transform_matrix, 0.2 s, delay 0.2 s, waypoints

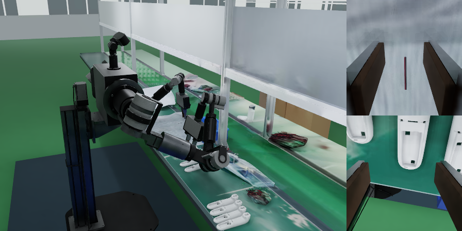R 321 -255 91, -24 8 -97, 14 -98 -12, 45. L 544 306 51, 12 0 -99, -2 -100 -1, 26. Camera -337 -1654 842, 35 87 -34, 93 -38 0
right matrix: 0.960 0.142 -0.240 0.321 0.166 -0.983 0.083 -0.255 -0.224 -0.119 -0.967 0.091; gripper: 0.045
left matrix: 0.993 -0.024 0.116 0.544 -0.025 -1.000 0.002 0.306 0.116 -0.005 -0.993 0.051; gripper: 0.026

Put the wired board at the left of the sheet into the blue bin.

right matrix: 0.961 0.143 -0.239 0.321 0.167 -0.983 0.083 -0.255 -0.223 -0.119 -0.968 0.091; gripper: 0.044
left matrix: 0.993 -0.024 0.116 0.543 -0.025 -1.000 0.002 0.306 0.116 -0.005 -0.993 0.041; gripper: 0.025
